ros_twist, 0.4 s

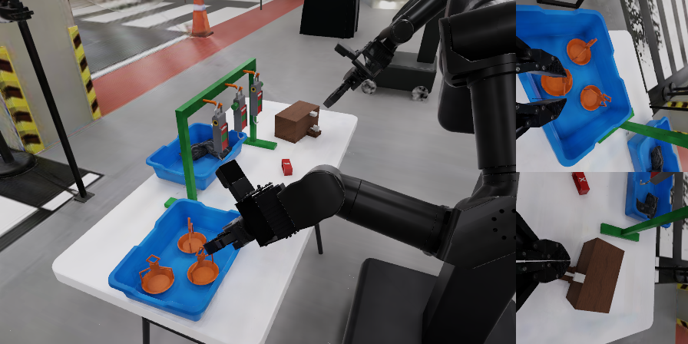R 371 -343 162, 60 6 -80, 9 -100 0, 0. L 435 429 122, 66 -17 -73, -31 -95 -7, 34. Camera 114 933 721, 32 -76 -57, -92 -39 0

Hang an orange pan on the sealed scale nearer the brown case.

right_twist: {linear: {x: -0.001, y: 0.001, z: 0.000}, angular: {x: 0.00, y: 0.00, z: 0.00}}
right_gripper: {position: 0.000}
left_twist: {linear: {x: -0.007, y: 0.034, z: -0.015}, angular: {x: -0.09, y: 0.04, z: 0.08}}
left_gripper: {position: 0.035}
